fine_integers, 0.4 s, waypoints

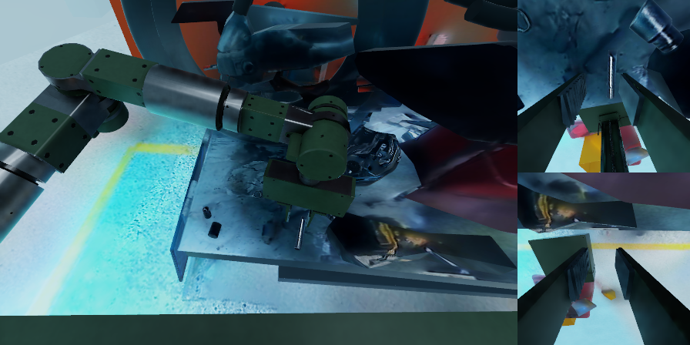R 263 -410 223, 0 0 -100, -10 -99 0, 31. L 396 -92 67, 1 0 -100, -29 -96 0, 39. Base. Head 0 52. Camera 141 -2 555, 61 -1 -79, -1 -100 0
26289,-40959,22262,-31348,1583,-56,3117,39628,-9241,6667,-31065,4600,-142,3905,0,0,0,2,9068

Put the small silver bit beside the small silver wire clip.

26320,-40934,22238,-31344,1720,-64,2977,38894,-10408,6608,-31065,4600,-142,3916,3,-6,9,-4,9051
